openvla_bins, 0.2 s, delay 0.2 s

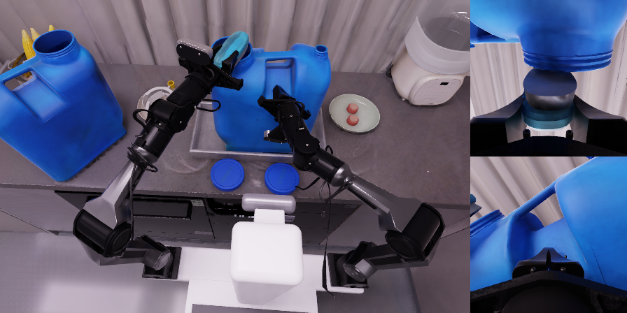R 118 -182 742, -20 -79 58, 85 15 50, 0. L -21 -246 641, 51 -75 42, -86 -44 26, 39. Camera 857, -1 -52 -85

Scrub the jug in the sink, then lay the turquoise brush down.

128 128 128 128 127 129 0 125 125 132 124 127 126 0
